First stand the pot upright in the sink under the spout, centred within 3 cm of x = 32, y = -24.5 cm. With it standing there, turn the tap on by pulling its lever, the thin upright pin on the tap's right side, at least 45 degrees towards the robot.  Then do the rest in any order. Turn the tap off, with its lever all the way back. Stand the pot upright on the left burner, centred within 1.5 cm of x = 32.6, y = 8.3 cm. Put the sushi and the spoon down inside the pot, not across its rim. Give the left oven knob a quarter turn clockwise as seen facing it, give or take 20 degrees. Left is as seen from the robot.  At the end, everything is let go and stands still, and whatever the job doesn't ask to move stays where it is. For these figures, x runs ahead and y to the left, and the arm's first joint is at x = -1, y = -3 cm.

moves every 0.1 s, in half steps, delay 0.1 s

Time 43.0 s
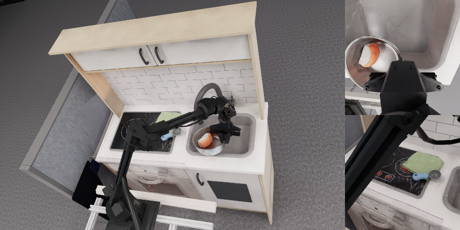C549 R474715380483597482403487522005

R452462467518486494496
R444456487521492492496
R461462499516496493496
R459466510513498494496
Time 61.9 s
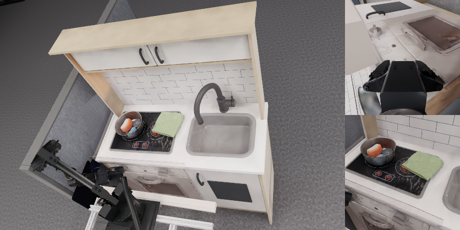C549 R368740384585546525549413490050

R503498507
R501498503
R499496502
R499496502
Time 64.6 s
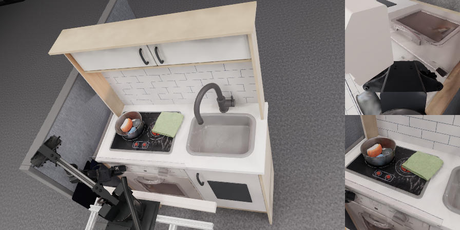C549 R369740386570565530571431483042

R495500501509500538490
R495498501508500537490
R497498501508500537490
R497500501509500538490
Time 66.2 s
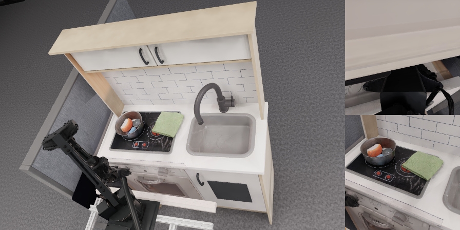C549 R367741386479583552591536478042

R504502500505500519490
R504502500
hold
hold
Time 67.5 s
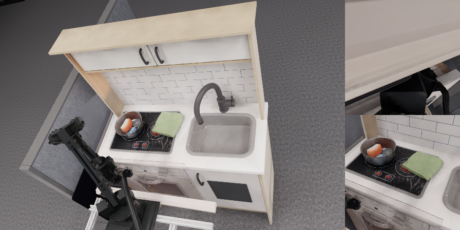C549 R368741385475581552589541479051

R500442469495498492500
R489432472493496484500
R464422485493494484500
R462434498497496486500
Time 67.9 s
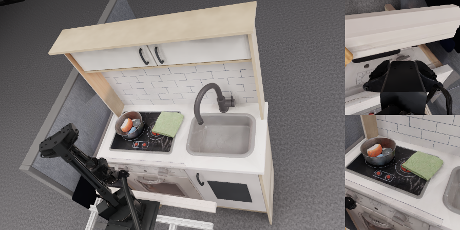C549 R369730379487588546594526476051

R456446495497494498500
R462452501497498498500
R465454493492498498500
R470468491493498500500
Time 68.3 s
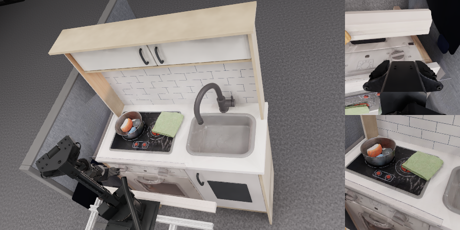C549 R364721378492591541596519478051

R467452485489498491500
R476462493495498492500
R476478497501496505500
R492494498
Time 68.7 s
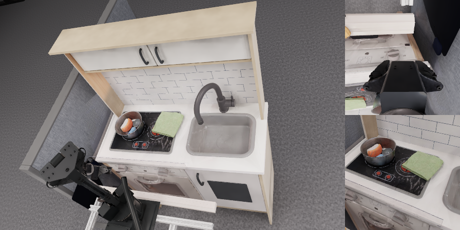C549 R361716377495592538597514478051

R496496500
R496496500
R497496501
R497496501
hold
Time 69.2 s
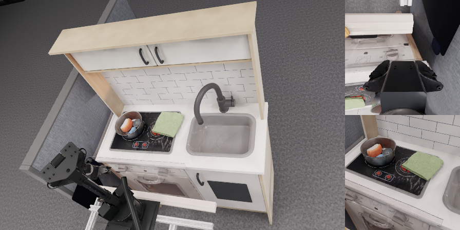C549 R360716377495592539597514479051

hold
hold
hold
hold
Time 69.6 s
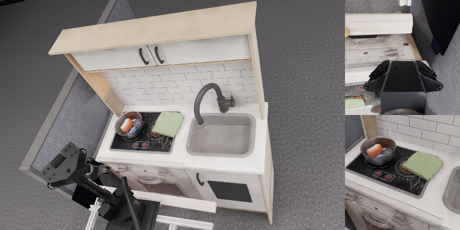C549 R360716377495592539597515479051

hold
hold
hold
hold
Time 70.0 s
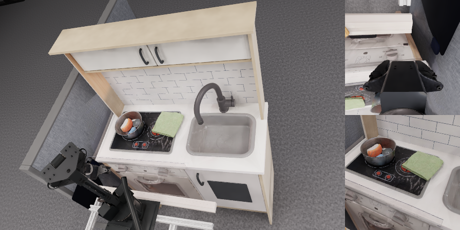C549 R360716377495592539597515478051

hold
hold
hold
hold
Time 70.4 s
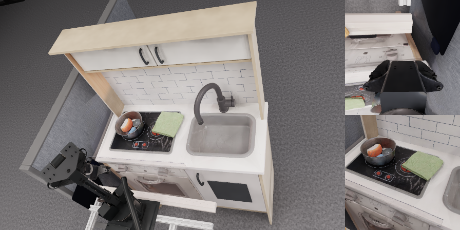C549 R360716377495592539597515478051

hold
hold
hold
hold
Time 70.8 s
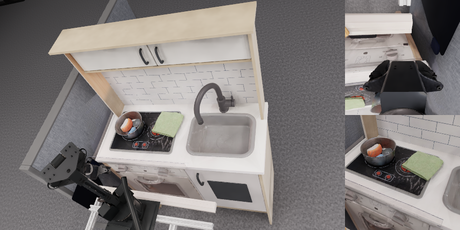C549 R360716377495592539597515478051

done
